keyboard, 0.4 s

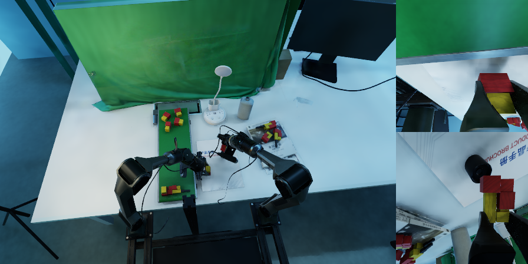R 138 928 514, -10 87 48, -91 -27 32, 31. L 25 1001 391, 50 86 1, 1 -1 100, 37. Camera 1040, -1 85 53, 100 2 0

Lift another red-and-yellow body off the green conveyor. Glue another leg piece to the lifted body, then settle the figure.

R> d1 w1 x31 L> f3 x37
